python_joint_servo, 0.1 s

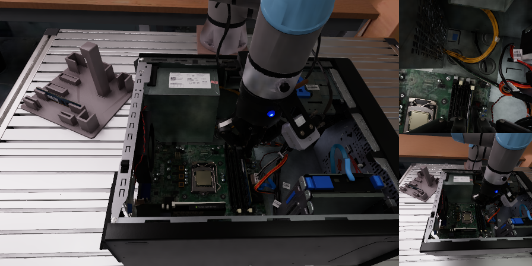R joints 72 -85 126 -131 -90 -25, 453 -8 69, 1 -1 -100, -11 99 -1, 11. Camera 742 -130 493, -61 6 -79, 4 100 5
arm.servo_j([1.259, -1.475, 2.198, -2.284, -1.577, -0.433])
arm.gripper.move(0.011)

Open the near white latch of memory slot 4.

arm.servo_j([1.252, -1.485, 2.224, -2.291, -1.573, -0.317])
